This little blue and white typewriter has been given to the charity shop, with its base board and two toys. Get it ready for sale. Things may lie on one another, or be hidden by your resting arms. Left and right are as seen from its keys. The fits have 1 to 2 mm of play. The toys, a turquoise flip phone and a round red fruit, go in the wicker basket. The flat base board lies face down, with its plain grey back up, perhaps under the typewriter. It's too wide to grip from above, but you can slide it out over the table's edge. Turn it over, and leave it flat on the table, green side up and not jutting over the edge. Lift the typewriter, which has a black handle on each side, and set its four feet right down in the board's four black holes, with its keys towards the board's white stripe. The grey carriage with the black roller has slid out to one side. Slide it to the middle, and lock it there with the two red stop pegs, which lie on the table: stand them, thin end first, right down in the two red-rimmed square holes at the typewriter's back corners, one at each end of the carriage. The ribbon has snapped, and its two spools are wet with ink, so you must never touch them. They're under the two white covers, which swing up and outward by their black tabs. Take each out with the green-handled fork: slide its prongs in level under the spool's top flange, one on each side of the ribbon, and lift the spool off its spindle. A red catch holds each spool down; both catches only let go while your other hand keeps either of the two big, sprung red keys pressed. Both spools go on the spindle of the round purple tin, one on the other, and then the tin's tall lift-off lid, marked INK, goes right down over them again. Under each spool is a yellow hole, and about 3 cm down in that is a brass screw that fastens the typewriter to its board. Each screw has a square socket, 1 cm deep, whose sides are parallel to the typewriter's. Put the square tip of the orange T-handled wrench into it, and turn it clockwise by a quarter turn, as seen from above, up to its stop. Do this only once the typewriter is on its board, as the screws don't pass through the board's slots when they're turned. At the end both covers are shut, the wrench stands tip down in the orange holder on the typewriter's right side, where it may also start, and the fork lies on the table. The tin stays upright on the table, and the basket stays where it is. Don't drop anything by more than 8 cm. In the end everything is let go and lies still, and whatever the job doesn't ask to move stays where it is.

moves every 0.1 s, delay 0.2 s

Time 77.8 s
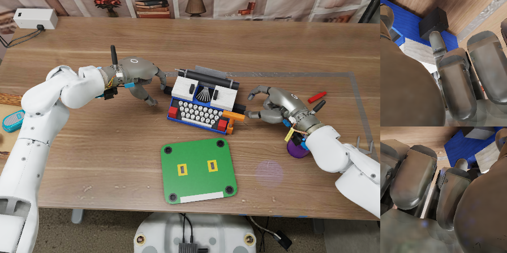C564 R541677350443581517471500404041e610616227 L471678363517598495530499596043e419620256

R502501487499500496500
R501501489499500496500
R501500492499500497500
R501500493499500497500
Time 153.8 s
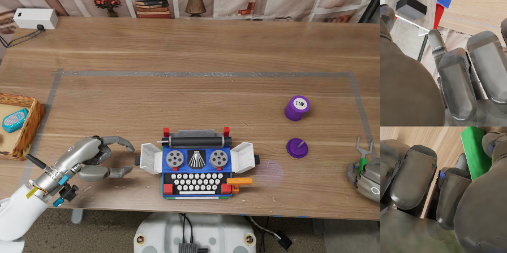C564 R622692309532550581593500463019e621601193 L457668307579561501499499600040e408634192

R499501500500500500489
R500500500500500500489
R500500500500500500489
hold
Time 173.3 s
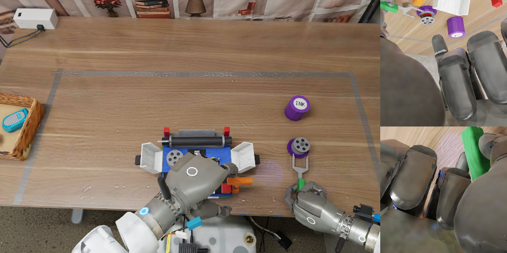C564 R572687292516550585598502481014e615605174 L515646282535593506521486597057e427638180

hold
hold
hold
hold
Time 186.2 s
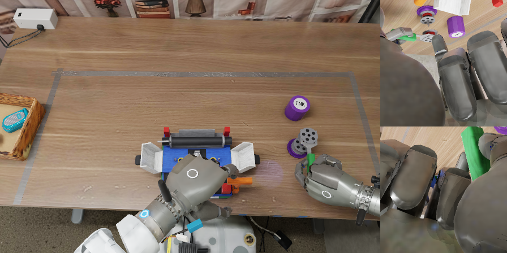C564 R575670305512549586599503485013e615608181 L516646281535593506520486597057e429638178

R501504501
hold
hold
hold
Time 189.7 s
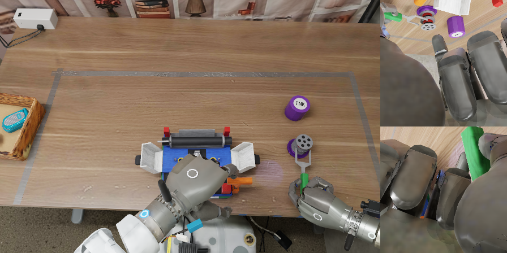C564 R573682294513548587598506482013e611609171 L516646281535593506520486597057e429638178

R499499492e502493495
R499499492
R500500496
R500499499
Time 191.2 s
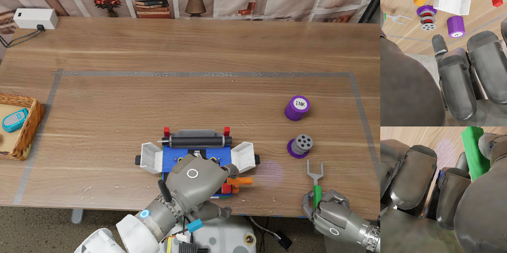C564 R583685288512549587598506483013e612605168 L516646281535593506520486597057e429638178

R517510507
R513509504
R507504504
R503505503e506496508
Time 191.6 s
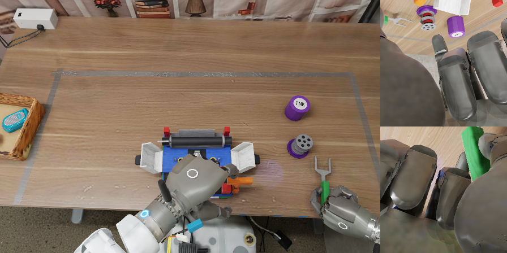C564 R589687291512548587598506483013e615604172 L516646281535593506520486597057e429638178

R501507502e507495509
R502510499
R502511498
R502508501
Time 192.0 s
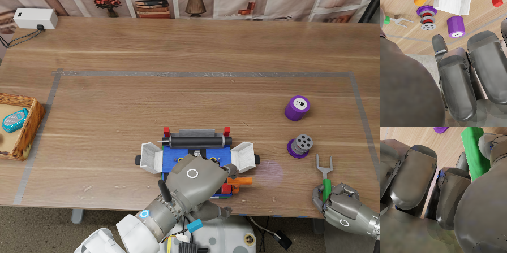C564 R590689292512548587598506483013e616604175 L516646281535593506520486597057e429638178

R502507502
R501505501e505496508
R500503500499499500524e505494507
R500503498499499500524
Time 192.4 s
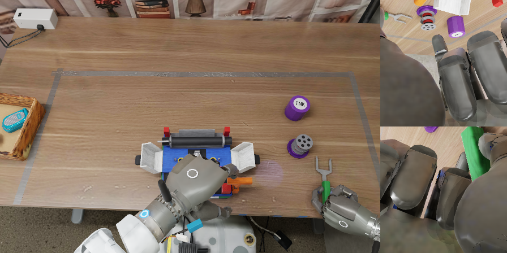C564 R591691293512548587598506482013e616604176 L516646281535593506520486597057e429638178

R500503498499500500516
hold
hold
hold
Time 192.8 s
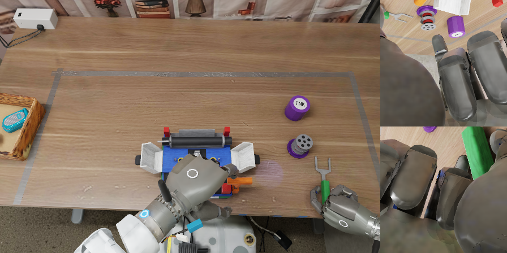C564 R591692292512549586598506483031e617602177 L516646281535593506520486597057e429638178

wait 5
R499485497499501501500
R499470494
R501465498498504503540
R503468501496507506540
R502474506494510508527e505487499
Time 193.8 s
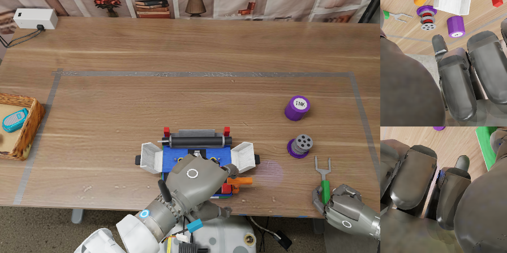C564 R590684291513552585598509480052e618599175 L516646281535593506520486597057e429638178

R502478511492512508513e505491504
R500486514491512508506
R499489519492512509500
R499492524492512510500
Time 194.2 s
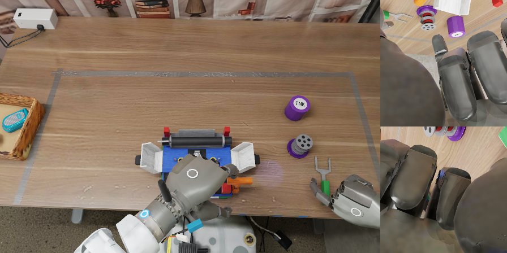C564 R590677294519564574591518462080e619596175 L516646281535593506520486597057e429638178

R500495525492512510500
R501498525492513509500
R500499526492513510500
R499498526492512510500
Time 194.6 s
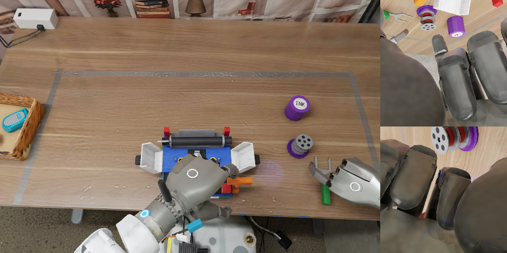C564 R589675303521576562578525443080e620599182 L516646281535593506520486597057e429638178

R500498526491513510500
R499498525491513510500
R499499525492513509500
R500499525492512509500
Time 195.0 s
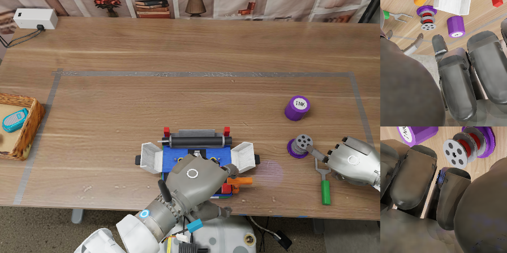C564 R588675312518587546562527426080e620603191 L516646281535593506520486597057e429638178

R499499526492513510500e499505525
R500499527491513510500
R500500525491513510500
R500499526492513510500
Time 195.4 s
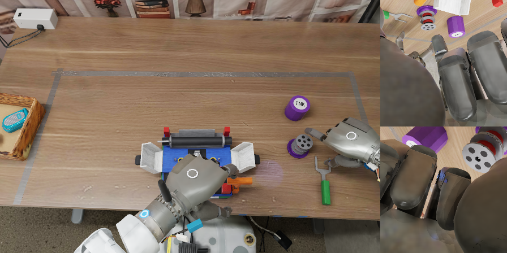C564 R587675321511594531543524413080e620606200 L516646281535593506520486597057e429638178

R499499526492513510500
R499499526491513510500
R499498526491514510500
R500498517496508506500
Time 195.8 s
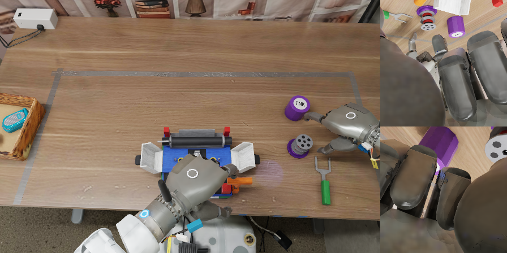C564 R586675330501599517523516404081e618610208 L516646281535593506520486597057e429638178

R499498515497507505500
R500499515495509507500
R499499516495508507500
R501499511497505504500
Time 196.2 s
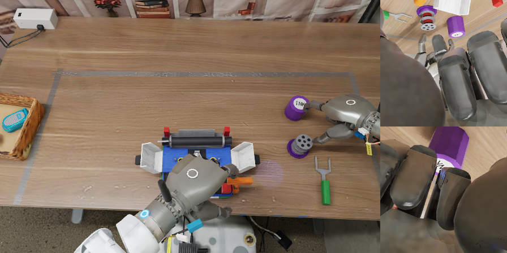C564 R585675336493599509510510401081e615613214 L516646281535593506520486597057e429638178

R501499509498504503500
R501499509497505503500
R501499509497505504500
R500498509497505504500
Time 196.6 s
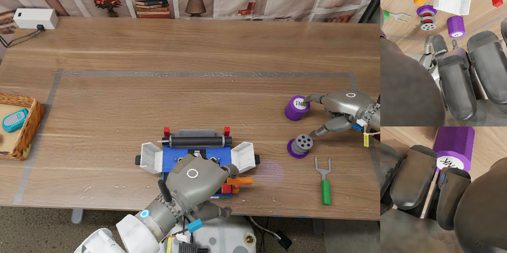C564 R585675339489599505503505400081e613615218 L516646281535593506520486597057e429638178

R501500509497505503500
R500499509498505503500
R501499506499503502500
R501500503
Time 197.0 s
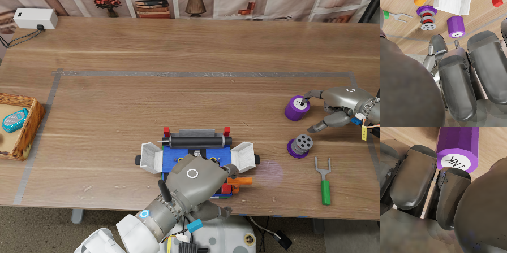C564 R584675342484599502497501400081e612616220 L516646281535593506520486597057e429638178

hold
hold
hold
hold
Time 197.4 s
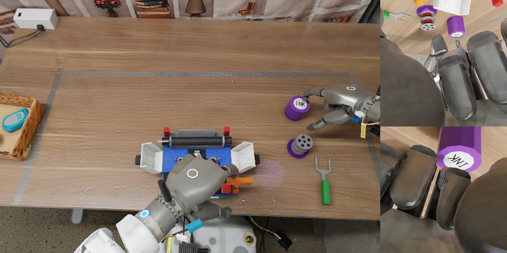C564 R584675343483599501496501400081e611616223 L516646281535593506520486597057e429638178

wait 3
R499502514500501501500
R497504527
R496502522
R495503519500500500500
R497507519
R496506514
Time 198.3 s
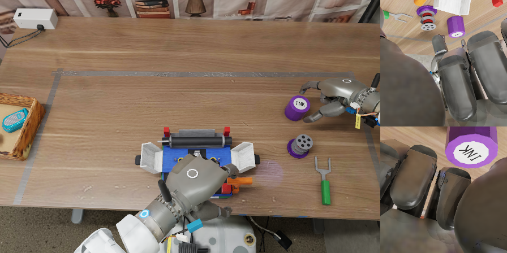C564 R584676351483599501495501400081e608617229 L516646281535593506520486597057e429638178

R498507507
R499511503
R499513500
R499508500
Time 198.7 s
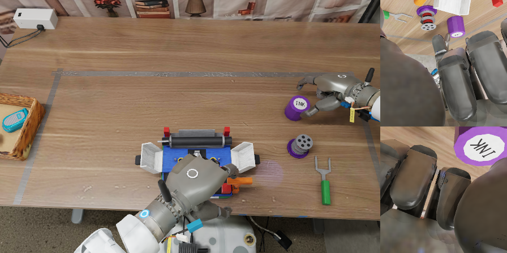C564 R583680355483599502495501400081e606617234 L516646281535593506520486597057e429638178

R499506500
R499506500
R499508499
R499509499
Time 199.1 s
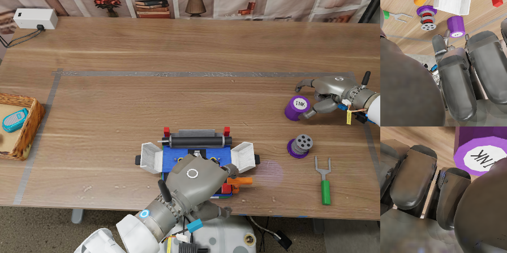C564 R583683355483599501495501400081e605618235 L516646281535593506520486597057e429638178

R499508500
R499506500
R499503500499500501480
R499501499499500501480
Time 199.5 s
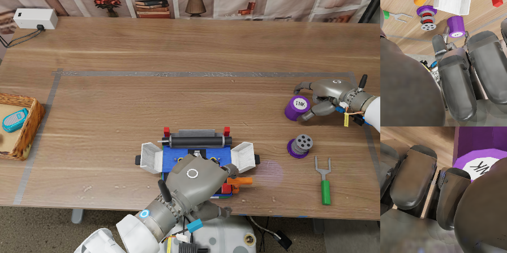C564 R583685355483599501495500400081e604618236 L516646281535593506520486597057e429638178

R499500499500500500493
hold
hold
hold
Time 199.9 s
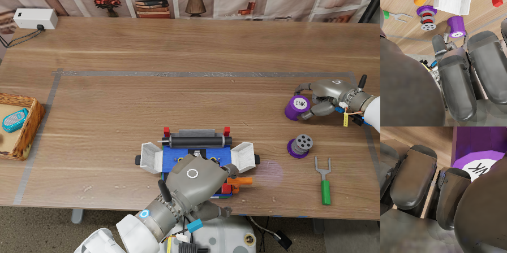C564 R583686355482598501495500400062e604618236 L516646281535593506520486597057e429638178

R501500500500500500481
R501500500500500500481
R500500500500500500489
R500500500500500500489
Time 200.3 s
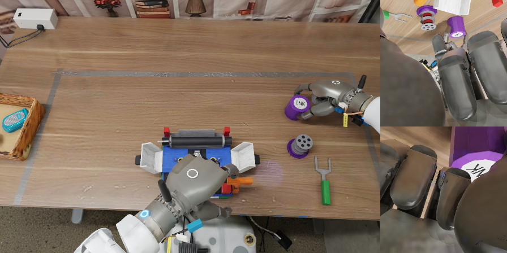C564 R583686355482598501495500400057e604618236 L516646281535593506520486597057e429638178

R500500500500500500489
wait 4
R500484499
R500469497
R499463490
R498468479
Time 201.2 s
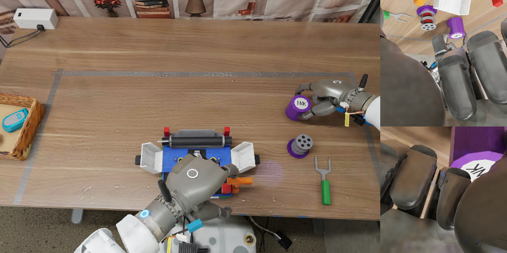C564 R583680354482598500494499400057e606618233 L516646281535593506520486597057e429638178

R497480469501500499490
R497488464
R496492463
R497495465500499499490
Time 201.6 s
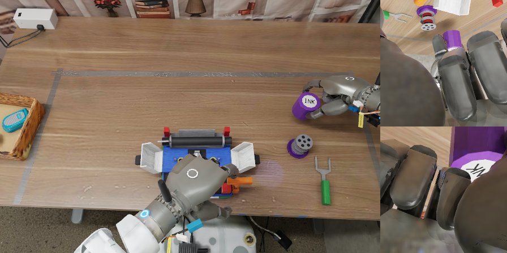C564 R582670345483598502494501400057e611616222 L516646281535593506520486597057e429638178

R498496470
R498497475e508493474
R499497480e507493479
R499498485
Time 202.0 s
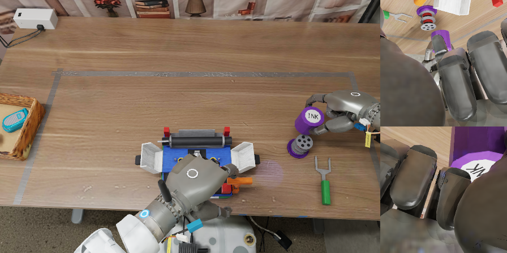C564 R582668333483599502495501400057e614615210 L516646281535593506520486597057e429638178

R499501488
R499502490
R499502491
R498502492501500499490
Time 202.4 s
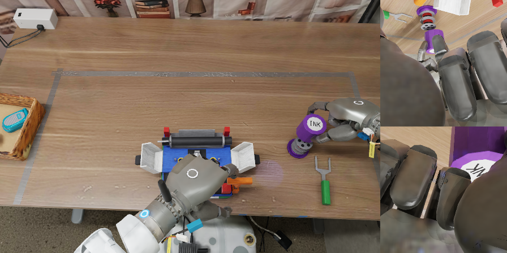C564 R582668328484599502495501400057e615614205 L516646281535593506520486597057e429638178

R498502493
R497502492
R499502493
R499501497
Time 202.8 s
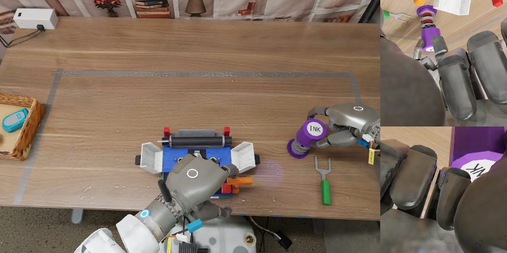C564 R581669325485599502495502400057e615614202 L516646281535593506520486597057e429638178

hold
hold
hold
hold
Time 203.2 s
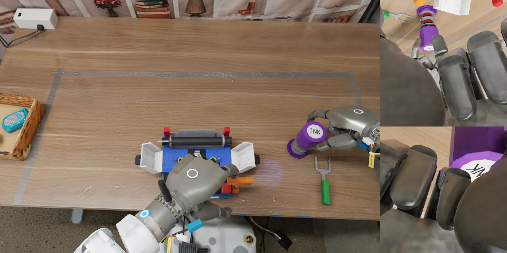C564 R581669324485599503495502400057e615614201 L516646281535593506520486597057e429638178

R498501499
R497503499499500501490
R498505499
R499506500
R500507500
R500508500
R500508500
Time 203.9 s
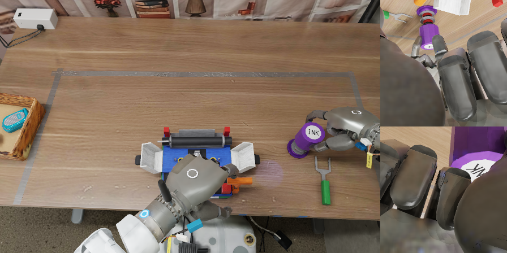C564 R581671324484599502495501400057e615615201 L516646281535593506520486597057e429638178

R499508500
R499505500
R500503499
R500501500
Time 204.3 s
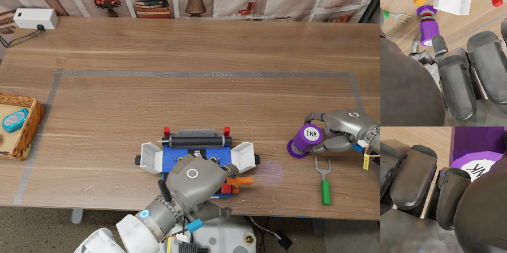C564 R580674324484599502494501400057e614615201 L516646281535593506520486597057e429638178

hold
R500509500
R500515500
R500513499
R499511499
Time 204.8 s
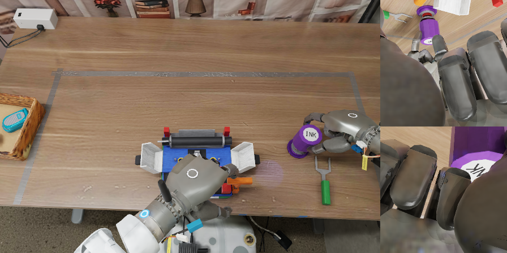C564 R581677324484599502494501400057e614616201 L516646281535593506520486597057e429638178

R500510500
R499510499
R500509500
R499506500
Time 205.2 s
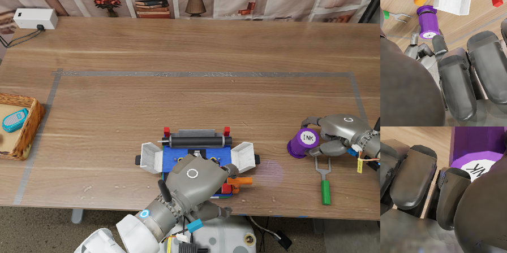C564 R581681324484599502494501400057e613617202 L516646281535593506520486597057e429638178

R500507500
R500507500
R500507500
R499504500500500500523
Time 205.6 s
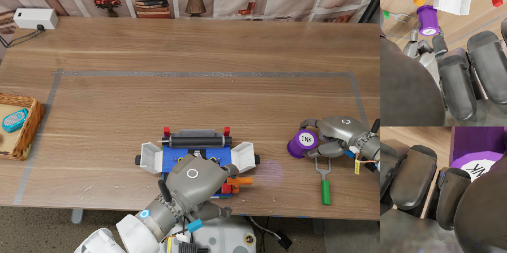C564 R581683324484599502495501400057e613617202 L516646281535593506520486597058e429638178

R500502500500500500523
R500501500500500500512
hold
hold
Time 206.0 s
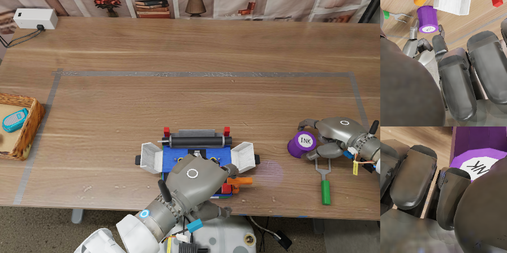C564 R581684324484599502494501400073e612618202 L516646281535593506520486597058e428638179

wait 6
L500501503501507503521
L500503506502514506521
L496504512504516508509
L495505512505516508500
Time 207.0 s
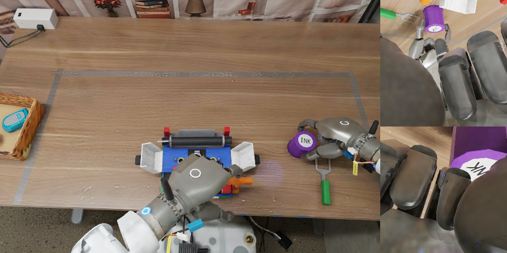C564 R581684324484599502494501400073e612618202 L517646281533594503531486594077e426639185

L496505512505515508500
L496505512504515508500
L497504512504516507500
L496505513504516508500
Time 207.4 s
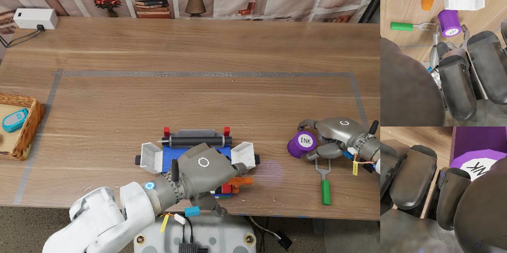C564 R581684324484599502495501400073e612618202 L517648283524597501553486583077e419640203

L497505512504516508500
L498504511504517507500
L498505510504516507500
L498506511504516508500
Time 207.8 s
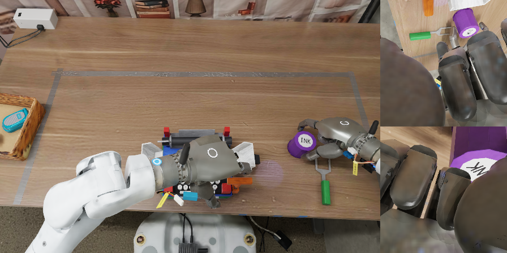C564 R581684324484599502495501400073e612618202 L516649286516599501573487567077e416636221

L499505509504517508500
L498505510504516508500
L498505510503516507500
L499505510503516507500
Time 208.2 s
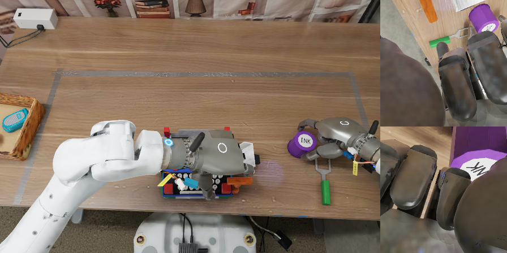C564 R581684324484599502495501400073e612618202 L516651289506600504588492547077e416630238

L499505510504516508500
L500504509504517507500e506472540
L500504509503516507500e507471538
L497505510503515508500
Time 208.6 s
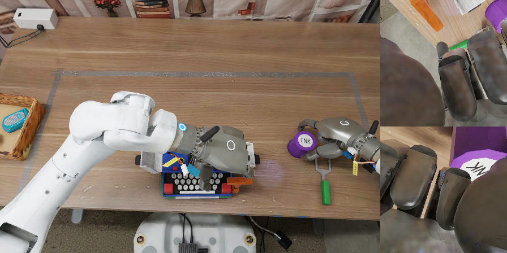C564 R581684324484599502495501400073e612618202 L516653292499600508597499525077e419622252

L499504507502510505500
L500503506502510505500
L500504505502514506500e512474526
L500502505502510504500e507476521
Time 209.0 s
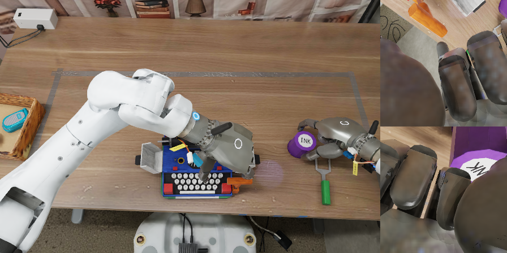C564 R581684324484599502495501400073e612618202 L515654295493599512600506507077e422614264

L498501504501503502500
L498502501
L498502501
L499501501
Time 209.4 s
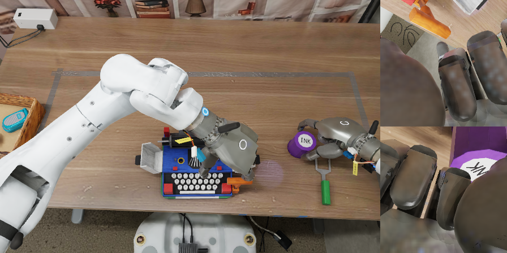C564 R581684324484599502495501400073e612618202 L516655296491599514600509499077e424608269

hold
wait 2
L511506499
L521511497
L523510494
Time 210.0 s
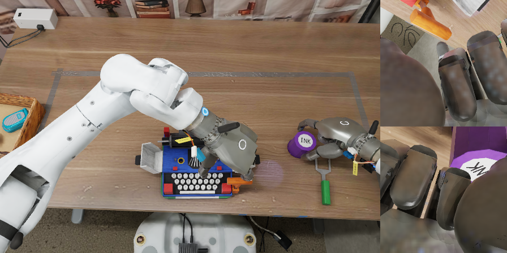C564 R581684324484599502495501400073e612618202 L516656297490598515599510499077e426609269

L518509495499500500500
L514510497e506499502
L512509497e503497503
L507507499
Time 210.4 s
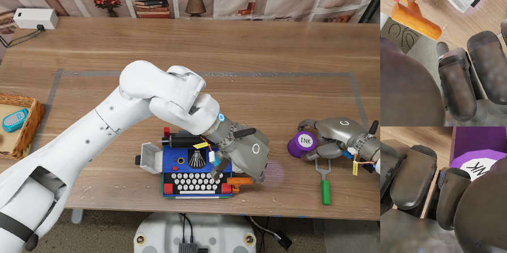C564 R581684324484599502495501400073e612618202 L524660295490598514600510499077e431610269

L504507499
L503507499
L502507498
L502507498e497498501
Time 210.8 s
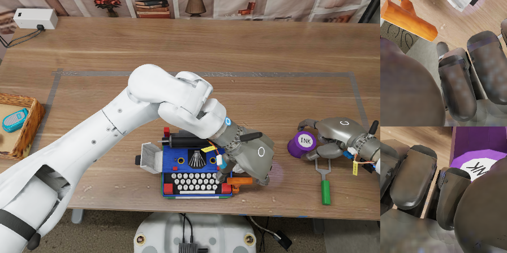C564 R581684324484599502495501400073e612618202 L526663295490598515599511499077e432610270

L502507499e496497502
L499505501
L500502500500499500483
L501500500500499500483
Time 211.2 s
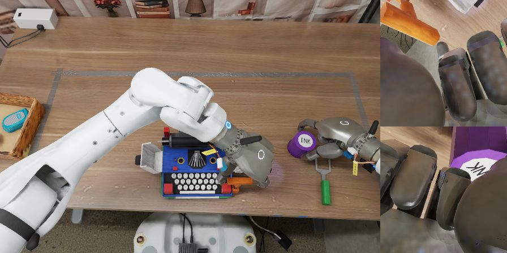C564 R581684324484599502495501400073e612618202 L526666294490598514599510499077e432609270

L500500499500500500494
hold
hold
hold
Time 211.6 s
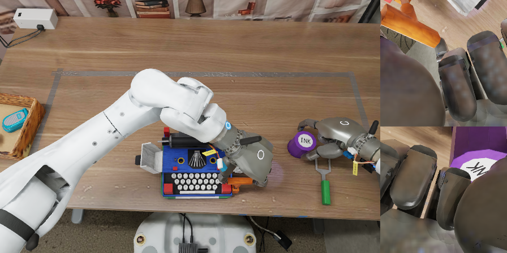C564 R581684324484599502495501400073e612618202 L526666294490598514599510499062e431610270

hold
L500500500500500500484
L500500500500500500484
L500500500500500500493
L500500500500500500493
L500500500500500500493
hold
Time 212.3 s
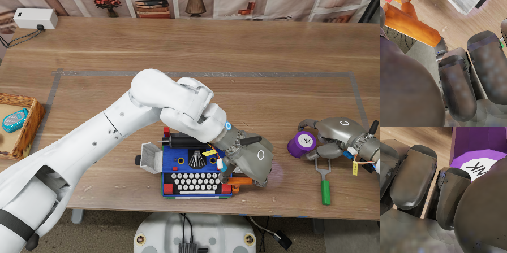C564 R581684324484599502495501400073e613617202 L526666294490598514599510499057e431609270

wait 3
R498485498501499501500 L499494500499499500490
R497470496 L499489500499498499490
R499476498 L500491502
R494481490503498501505 L500483502
R486480479504495503505 L500473502
R480483473506493503500 L499471503501497500490
